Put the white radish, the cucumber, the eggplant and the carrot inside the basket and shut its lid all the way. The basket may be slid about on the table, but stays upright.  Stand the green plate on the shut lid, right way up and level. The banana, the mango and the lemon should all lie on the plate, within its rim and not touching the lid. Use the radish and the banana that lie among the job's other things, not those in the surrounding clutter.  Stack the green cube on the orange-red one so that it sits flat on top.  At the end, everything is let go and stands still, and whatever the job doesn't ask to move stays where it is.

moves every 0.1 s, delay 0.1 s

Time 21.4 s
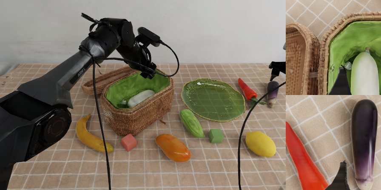C543 R637607386521590538588500453067 L502594380533582546569513429059

R502507500
R502507500
R502507500
R502507500
R502506500
R501506500
R501504500
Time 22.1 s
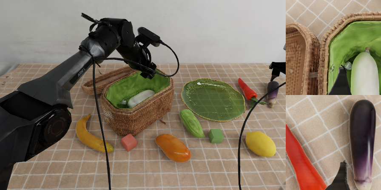C543 R638608386521590537588500452067 L502594380533582546569513429059

hold
hold
hold
hold
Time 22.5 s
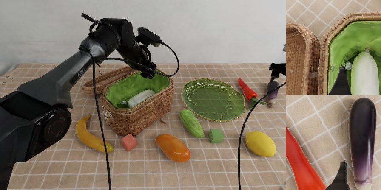C543 R638609386521591537588500452067 L502594380533582546569513429059

R501513503499500500500
R503527505498500500500
R504536506497500501500
R504536506
R503529505
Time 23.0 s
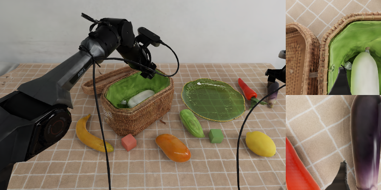C543 R639620386520592533588499452067 L502594380533582546569513429059

R503515504500500500500
R502512503
R501512502
R501511502500501500500
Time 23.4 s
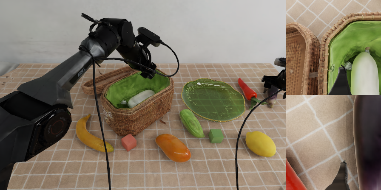C543 R640626387520592533588499452067 L502594380533582546569513429059

R501510502
R501510500
R500510500499500501500
R500509501
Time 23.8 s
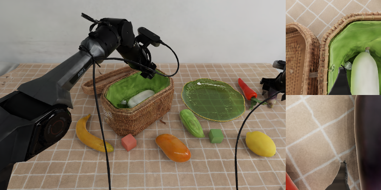C543 R640629388520592533587499451067 L502594380533582546569513429059

R500509501
R500504501
hold
hold
